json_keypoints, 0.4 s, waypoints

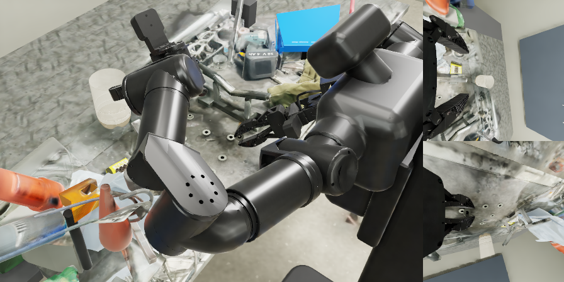R 347 -56 53, 68 49 -54, 62 1 79, 23. L 474 217 360, 80 -14 -59, -17 -99 0, 105. Camera -197 774 1005, 44 -56 -70, -78 -62 0
{"right": {"points": [265.2, -114.9, 118.3, 333.6, -56.0, 36.3, 360.4, -55.5, 70.5]}, "left": {"points": [377.8, 233.0, 429.8, 463.4, 154.9, 359.8, 484.0, 278.4, 359.3]}}

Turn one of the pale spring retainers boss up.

{"right": {"points": [262.3, -115.8, 113.5, 341.7, -69.3, 34.9, 344.1, -46.6, 57.1]}}
